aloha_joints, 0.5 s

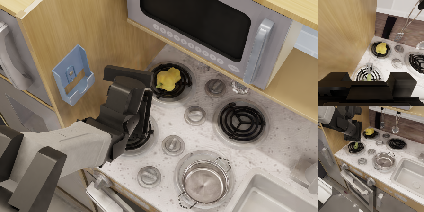R joints 8 92 39 11 -11 -10, 364 77 67, 68 29 -67, 39 -92 0, 38. Camera 17 -231 920, 42 29 -86, 56 -83 0
[0.145, 1.614, 0.674, 0.186, -0.186, -0.174, 0.51]

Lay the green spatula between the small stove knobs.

[0.168, 1.755, 0.667, 0.324, -0.169, -0.156, 0.50]
